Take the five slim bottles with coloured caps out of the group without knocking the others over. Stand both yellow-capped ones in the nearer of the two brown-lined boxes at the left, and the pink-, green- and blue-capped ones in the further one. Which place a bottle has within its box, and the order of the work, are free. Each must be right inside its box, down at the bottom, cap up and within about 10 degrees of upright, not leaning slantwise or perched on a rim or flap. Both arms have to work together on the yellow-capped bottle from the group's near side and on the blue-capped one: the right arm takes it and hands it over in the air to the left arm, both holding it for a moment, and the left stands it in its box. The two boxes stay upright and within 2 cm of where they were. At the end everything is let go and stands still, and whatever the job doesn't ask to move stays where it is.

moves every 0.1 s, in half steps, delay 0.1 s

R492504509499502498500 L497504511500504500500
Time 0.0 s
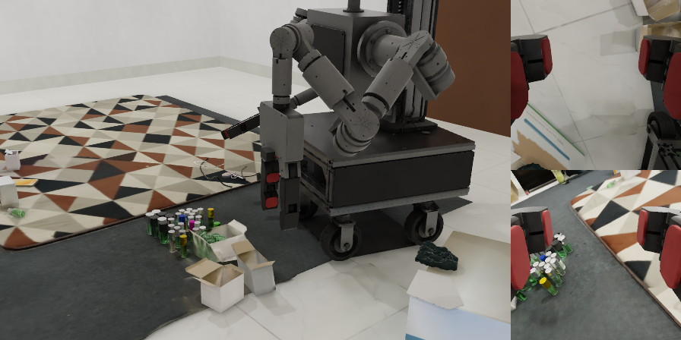C520 R471662803412535469480531593106e618574837 L511654592499600501470499596106e557590574

R490516514501500496500 L493506525501508502500
R486518517500500494500 L492506528503510501500e505484484
R486518517502502493500e497512503 L492506530503510501500e507476477
R486516517502502493500e498514501 L494506529503510501500
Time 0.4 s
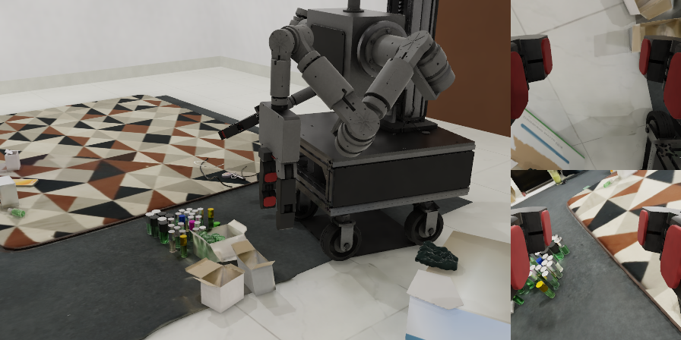C520 R467663806412537470483533593106e617576838 L509655596498600502475497597106e557589573

R487518519502502493500 L494508529501510502500
R487518519502502493500 L494508527500510500500
R491516513 L495506525502508499500e501480489
R490516514501500496500 L495504525503508501500e504478484
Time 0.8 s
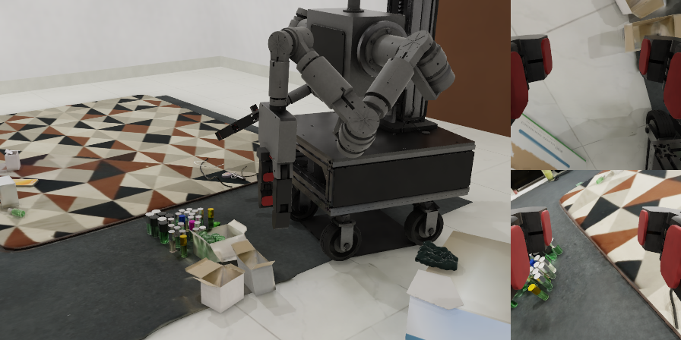C520 R464664810413540472486534593106e616579840 L507657601497600503480496598106e557588573

R488518516500500494500 L494504527501510502500
R487518519502502493500 L492508528501510502500
R486518517502502493500 L492508530503510501500
R486518517500502494500 L492508530503510501500
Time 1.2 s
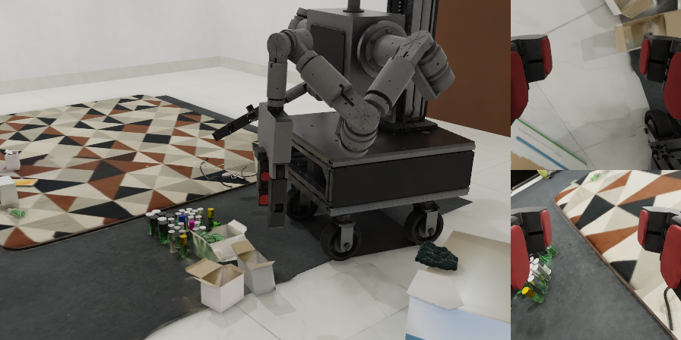C520 R460666813414543474489535593106e614581843 L505658605496600504485495599106e557586572

R485518519500502494500 L492508530501510502500e493494504
R485518519502502493500 L494506529501510502500e493494504
R490516514503500495500 L496504526500508500500
R491516513503500495500 L496506522500508500500
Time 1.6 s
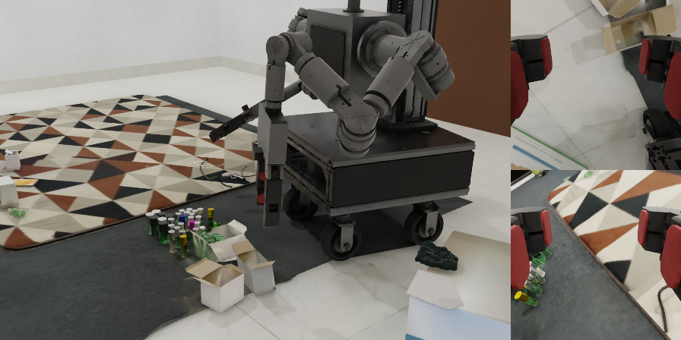C520 R456668817415546475492536593106e611585847 L503660611495600506491494599106e555587573

R488518516502502493500 L494506527503510501500
R487520519501502491500 L492506530503510501500
R485520519500502492500 L495508531501510502500
R485520519502502493500 L495508531501510502500
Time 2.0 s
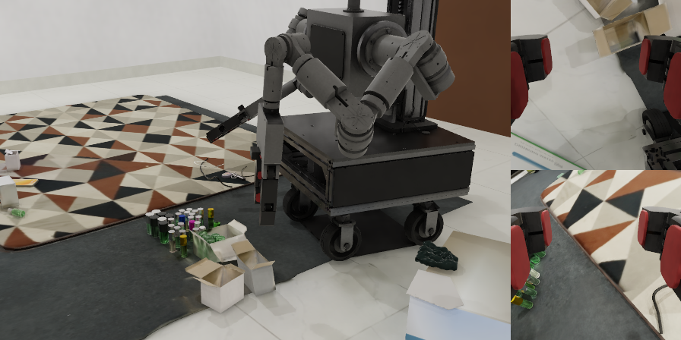C520 R452670820416549476495536593106e608587852 L501661615494600507496493600106e554587575

R485518519502502493500 L494508529501510502500
R487518519502502493500 L492506530501510502500
R492516515502502493500 L494504523501508502500
R490518516500502494500e478504530 L494506523503508501500
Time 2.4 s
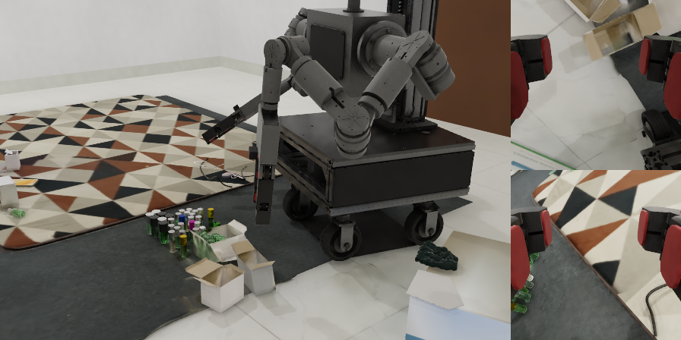C520 R449672824418552478499537593106e604590857 L500663621493599508502492600106e553589577

R488520516500502492500e472504538 L496508526502510499500
R486518517504502492500 L494508529501510502500
R487522519503502491500 L495506531501510502500
R484520517501502491500e464502540 L495506531501510502500
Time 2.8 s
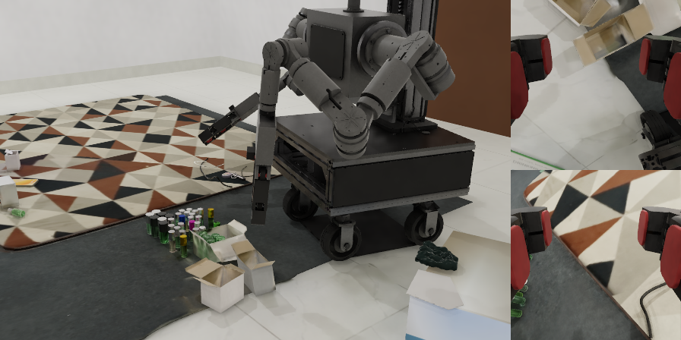C520 R445674827419556480503538593106e599592862 L498664625492599509508492599106e551590579

R484520517501502491500 L492506530501510502500
R485518519502502493500 L494508529501510502500
R492516515502502493500 L497506524501508502500
R491516513502504493500 L496506522501508502500
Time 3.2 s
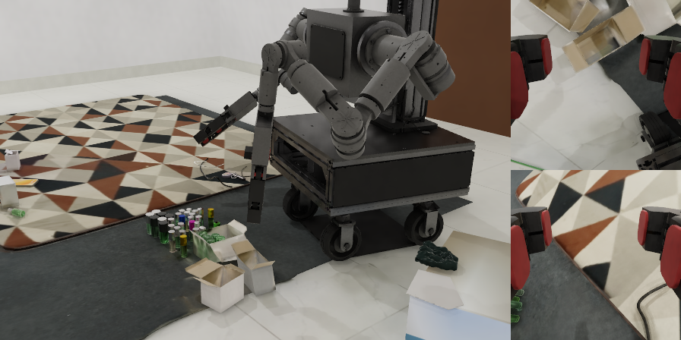C520 R441676830422559481507538592106e592593869 L496666630491599510513491599106e550591581

R490520516501504491500 L493506525501510502500
R488518514501502491500e456492541 L492506530501510502500
R488518516501502491500e454488541 L495506531501510502500
R488518516501502491500 L495508531501510502500e493518525
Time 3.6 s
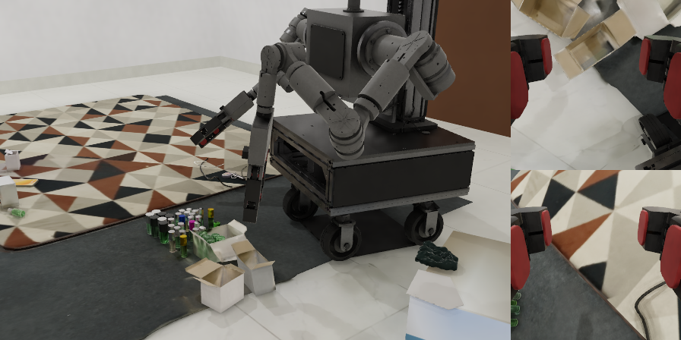C520 R438678832424563483511539591106e585594875 L494667635490599511519491598106e549592584

R488520516501504491500 L494508529501510502500e492520528
R488520516501504491500 L495508531503510501500
R491514513502502493500e462490526 L496504522501508502500
R495514510502502493500e460488527 L496504522501508502500
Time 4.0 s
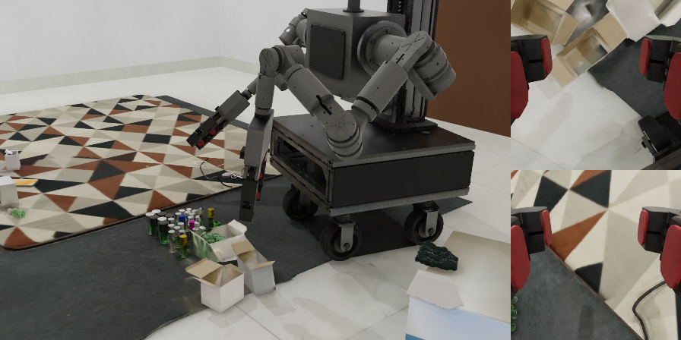C520 R435681834427567484516539591106e577594880 L493669640489599513525491596106e548595588

R495516510501504491500 L494506527501508502500
R491516511503504491500 L495506531501510502500e492518530
R491516511503504491500 L495506531501510502500e493520531
R493516511501504491500 L495508531501510502500
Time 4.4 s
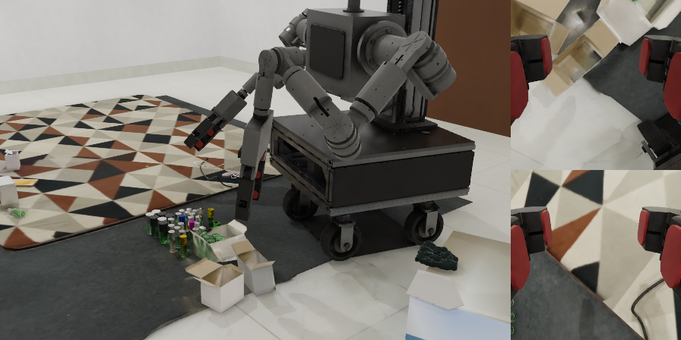C520 R433683835431571486521538590106e569593884 L491671645488598514530491595106e547597591

R493516511501504491500 L494508529501510502500
R491516511501502491500e448482522 L494506529501510502500
R495514512502502493500e458478519 L494504523501508502500
R496512508502502493500 L495504525501508502500e498518528
